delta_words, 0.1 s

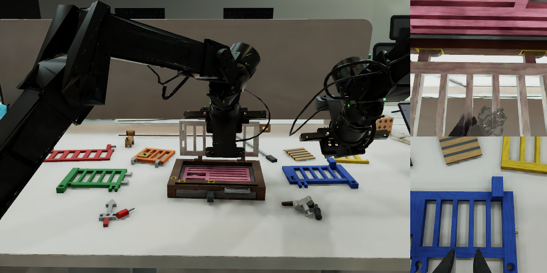R 270 274 685, 0 76 65, 100 -2 2, 18. L 43 241 741, 5 72 69, -100 1 7, 6. Camera 343, 0 32 95, 100 0 0

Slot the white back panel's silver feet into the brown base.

R right 0 close 1 L right 1 down 8 near 4 tipaway 3 close 6
